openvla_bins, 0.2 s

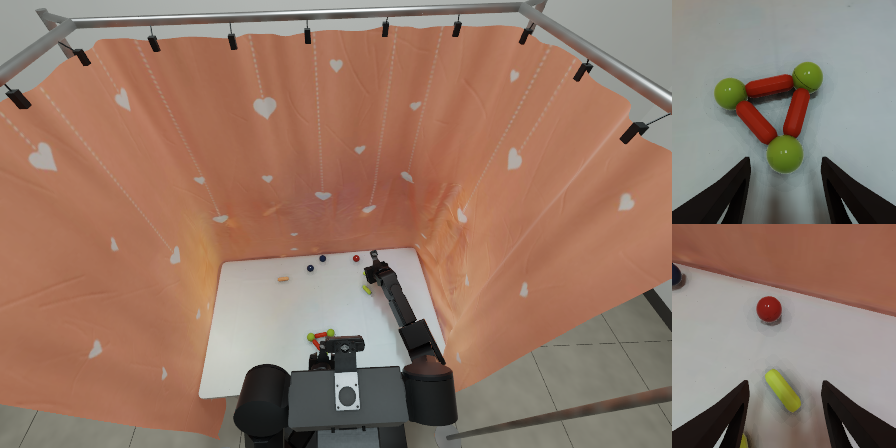R 160 203 1339, -26 -9 96, 93 -29 23, 53. L -47 509 1135, 0 -10 100, 100 2 0, 53. Camera 1252, -1 -63 -78

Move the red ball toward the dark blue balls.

128 128 128 128 128 128 138 134 108 138 131 134 134 139
